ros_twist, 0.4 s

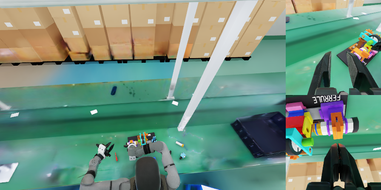R 285 100 147, 53 8 -84, -4 100 7, 0. L 284 253 207, 80 -53 -27, -54 -84 5, 24. Camera -47 25 1129, 66 -4 -75, -7 -100 -1

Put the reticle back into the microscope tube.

right_twist: {linear: {x: -0.017, y: -0.011, z: 0.037}, angular: {x: 0.42, y: 0.46, z: -0.35}}
right_gripper: {position: 0.000}
left_twist: {linear: {x: -0.026, y: 0.002, z: -0.143}, angular: {x: 0.01, y: 0.34, z: 0.62}}
left_gripper: {position: 0.023}
